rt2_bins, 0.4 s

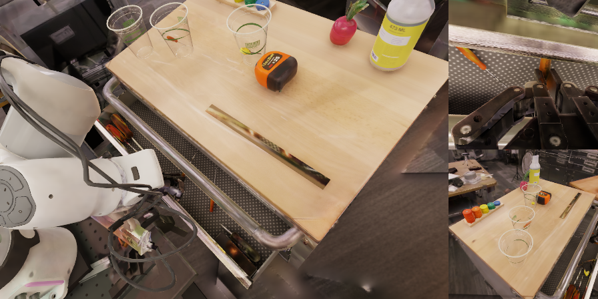R 317 -63 -71, 42 13 -90, -24 97 3, 10. Camera 320 -372 451, 20 46 -86, 71 -68 -20

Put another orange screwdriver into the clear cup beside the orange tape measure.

0 124 114 138 121 141 181 255
